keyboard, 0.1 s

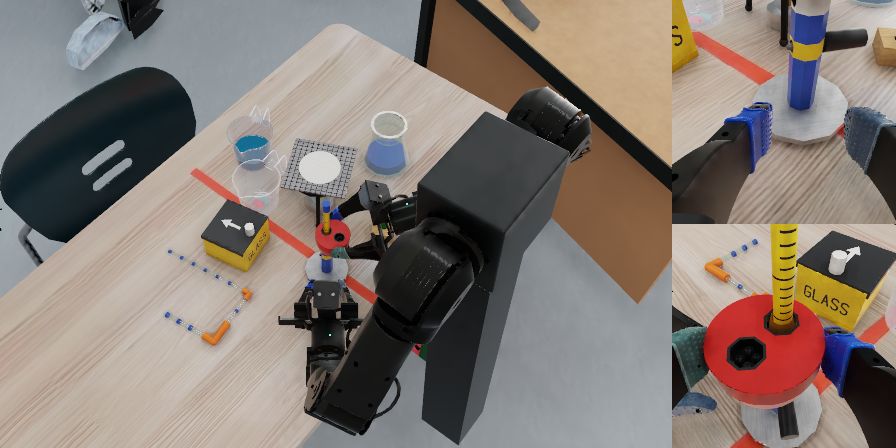R 4 1078 704, -93 34 -15, -16 -1 99, 62. L -9 1155 649, 0 25 97, 100 0 0, 42. Camera 1206, 1 83 56, 100 -1 0

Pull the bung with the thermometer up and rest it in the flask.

R> x40 L> f3 w1
